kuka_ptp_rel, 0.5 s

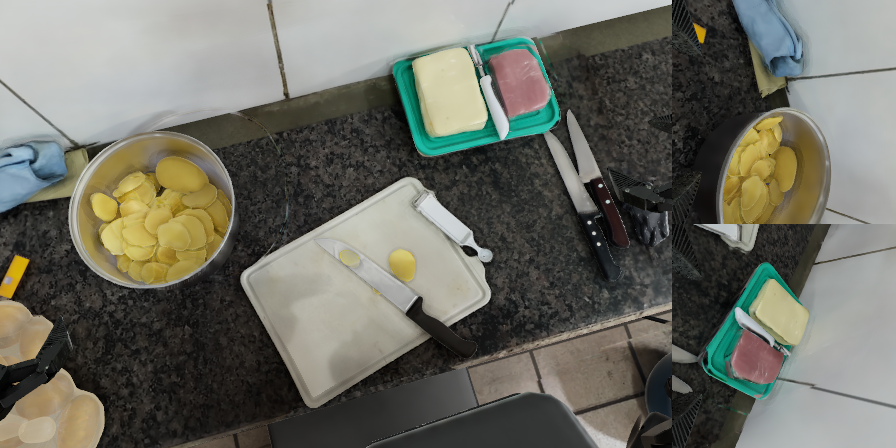R joints 8 -15 -44 -127 20 43 88, 383 -424 195, 70 41 -58, 53 -85 4, 95. L joints 19 22 46 -131 -5 56 -71, 367 453 177, 73 -29 -61, -37 -93 0, 95. Camera 205 54 958, 21 -5 -98, -25 -97 0

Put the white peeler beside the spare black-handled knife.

R: PTP_REL {A1 2.40, A2 -19.40, A3 10.58, A4 9.39, A5 -9.66, A6 -18.25, A7 3.23}
